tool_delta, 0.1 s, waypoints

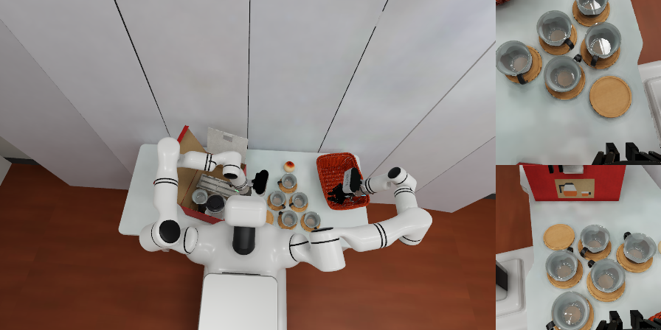R 367 1161 445, -49 86 13, 25 0 97, 17. L 11 1180 435, 18 98 0, -25 5 -97, 16. Camera 1355, 1 89 46, 100 -1 0

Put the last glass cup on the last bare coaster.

R500500500500500500501 L435507475499492509499
